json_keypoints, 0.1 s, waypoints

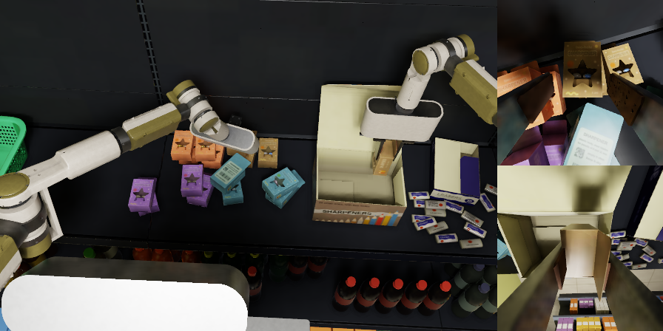R 613 -365 164, 3 0 -100, -5 -100 0, 28. L 689 -12 75, 47 -15 -87, -30 -95 0, 68. Camera -61 -82 1083, 56 3 -83, 5 -100 0
{"right": {"points": [608.7, -365.0, 284.2, 613.7, -341.1, 164.3, 611.5, -389.3, 164.3]}, "left": {"points": [631.9, 6.5, 179.2, 675.6, -53.3, 75.1, 702.1, 30.2, 75.2]}}

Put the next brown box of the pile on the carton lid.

{"right": {"points": [609.0, -364.6, 264.9, 613.4, -342.0, 144.9, 611.5, -387.8, 145.0]}, "left": {"points": [638.2, 2.7, 165.4, 683.4, -53.7, 61.5, 707.4, 23.7, 61.5]}}
